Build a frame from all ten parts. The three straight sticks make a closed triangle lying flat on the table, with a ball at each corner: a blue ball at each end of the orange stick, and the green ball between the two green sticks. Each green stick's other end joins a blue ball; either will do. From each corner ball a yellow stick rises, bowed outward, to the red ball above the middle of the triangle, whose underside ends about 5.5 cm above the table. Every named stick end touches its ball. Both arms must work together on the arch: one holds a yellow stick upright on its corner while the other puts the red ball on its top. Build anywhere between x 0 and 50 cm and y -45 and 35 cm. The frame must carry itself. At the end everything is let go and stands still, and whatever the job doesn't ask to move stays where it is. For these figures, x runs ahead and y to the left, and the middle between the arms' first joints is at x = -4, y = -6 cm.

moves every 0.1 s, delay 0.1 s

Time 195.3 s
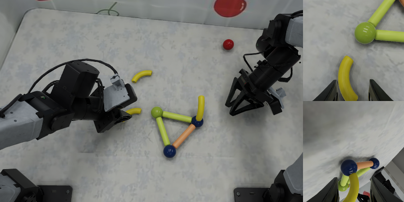C565 R552656316445572456502449414036 L481658315563574524539497408034

R543482470507487492500 L498502511505493498500
R530482476505490495500 L499500511504495498500
R530482475505490495500 L500497511504496499500
R532483473505489495500 L501495511505497499500
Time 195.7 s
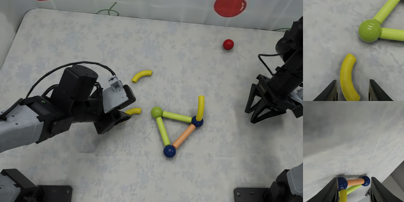C565 R565655310456580458507457410036 L481660316562573527542497410034

R538483470506489494500 L501495511504497499500
R529483476505491496500 L500495511504497499500
R528484476505490496500 L500496510504497499500
R531485474505489495500 L500496509503497499500
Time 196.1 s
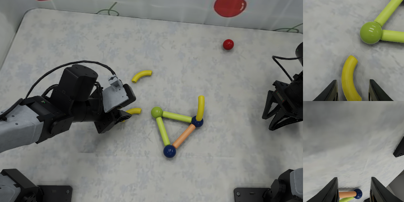C565 R576654305464585461511463408036 L481659317563572529543499410034

R537485471506488494500 L500498506502498500500
R528485477505490496500 L500499504
R528486478506489495500 L500500502
R528487478506488495500
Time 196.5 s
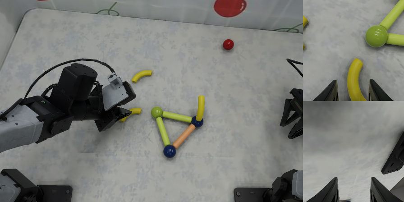C565 R586653300472589464516467407036 L481658318562572531545500411034

R530487477507489495500
R528488481507490495500
R522489485506490495500
R518490488506490496500
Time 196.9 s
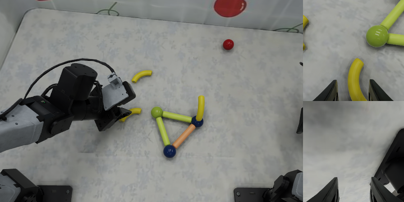C565 R595652294479592467521472406036 L481658318562572532545500411034

R514490490505491496500
R512490491505493497500
R509490492504494497500
R508491493504495498500
